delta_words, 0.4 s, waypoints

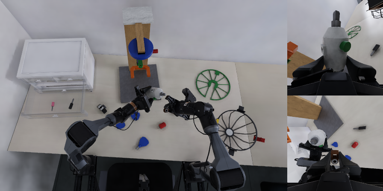R 142 861 280, -50 82 28, 66 57 -48, 22. L 59 908 383, 70 23 67, 39 67 -64, 58. Camera 1088, 2 93 37, 100 -2 0

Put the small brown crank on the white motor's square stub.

R right 7 up 60 away 40 tipaway 13 ccw 9 tipleft 3 close 22 L tipaway 0 close 42
